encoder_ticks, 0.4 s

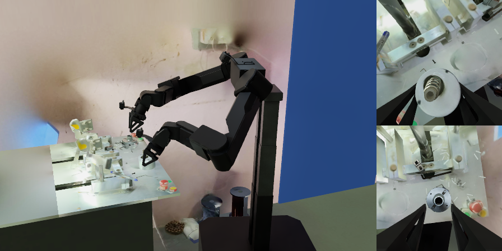R joints -66 19 77 -91 -61 -59 70, 651 -50 105, 46 9 -89, 18 -98 -1, 51. L joints 44 -50 -63 113 59 43 -59, 564 232 64, 53 -11 -84, -22 -98 -1, 68. Torso joints 80. Base. Camera 465 1854 812, -4 -94 -34, -100 5 0
1299,2262,2928,1010,1359,1381,2850,51,2544,1476,1335,3338,2715,2539,1377,68,80,0,0,2048

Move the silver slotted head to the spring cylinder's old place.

1297,2261,2929,1018,1359,1379,2844,52,2526,1461,1352,3343,2715,2527,1380,56,80,0,0,2048
